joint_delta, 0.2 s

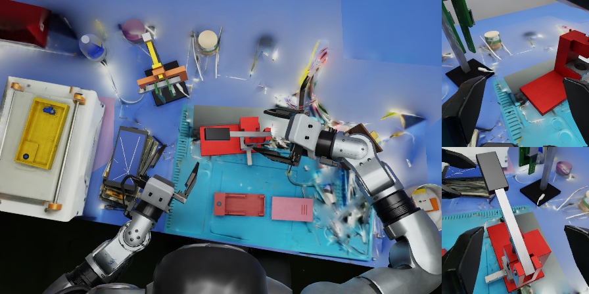R joints -45 -65 41 0 53 1 47, 293 -73 154, 24 89 -38, 96 -27 -1, 67. L joints 8 53 -32 -34 -24 -4 19, 238 89 111, 88 -43 -20, -45 -89 -10, 68. Camera 159 8 873, 14 0 -99, 4 -100 1

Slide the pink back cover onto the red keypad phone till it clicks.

R529480496497494471509501 L508518502506495492479501
